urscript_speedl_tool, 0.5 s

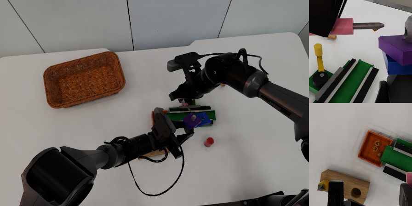R 87 650 288, -29 95 6, 87 24 43, 11. L 100 706 203, 87 31 38, 45 -18 -87, 34. Camera 846, 0 92 38, 100 0 0

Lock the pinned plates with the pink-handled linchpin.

speedl(in_tool([-0.001, 0.001, 0.000, 0.00, 0.01, 0.00]), a=5) # right
rq_move(255) # right
speedl(in_tool([0.000, 0.000, 0.000, 0.00, 0.00, 0.00]), a=5) # left
rq_move(255) # left
